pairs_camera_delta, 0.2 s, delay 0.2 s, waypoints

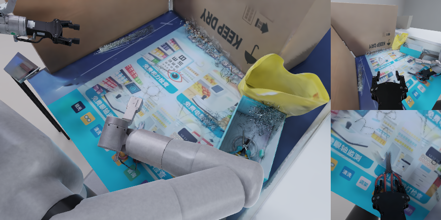R -117 136 843, 7 29 96, 97 22 -13, 48. L -294 -249 763, 92 2 39, 20 84 -51, 60. Camera 806, 0 -53 -85

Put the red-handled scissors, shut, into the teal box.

R: position x=+1 y=-1 z=+2 rotation rx=+0.0 ry=+0.1 rz=+0.2 grip=-48 | L: position x=+0 y=+0 z=+0 rotation rx=+0.1 ry=-0.2 rz=-0.1
